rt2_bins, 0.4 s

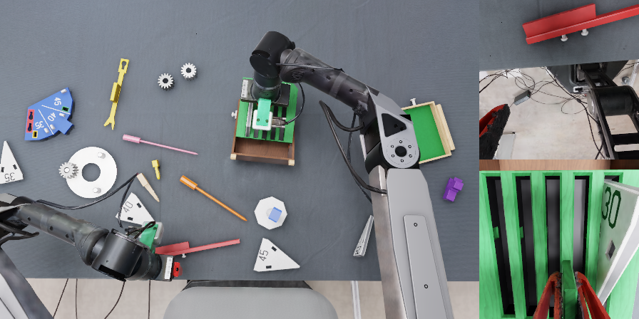R 514 -53 113, -17 3 -99, 14 99 0, 7. L 134 196 157, -25 -6 -97, -8 -99 9, 98. Camera 279 0 995, 11 1 -99, -2 -100 -1

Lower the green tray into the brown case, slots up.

0 128 127 119 128 128 128 255 128 128 128 128 128 128 0
